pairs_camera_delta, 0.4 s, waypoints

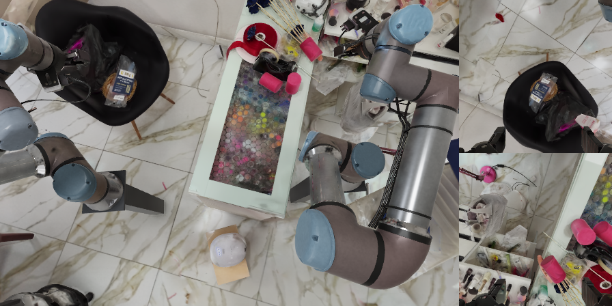R 393 -314 846, 7 -17 98, -100 4 8, 88. L -484 -262 813, -13 -14 98, -96 27 -8, 88. Camera 1858, -1 -27 -96

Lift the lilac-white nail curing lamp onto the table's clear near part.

R: position x=-83 y=+135 z=+58 rotation rx=-2.6 ry=+6.6 rz=+3.6 | L: position x=+105 y=+99 z=+68 rotation rx=-3.4 ry=-2.0 rz=-15.2
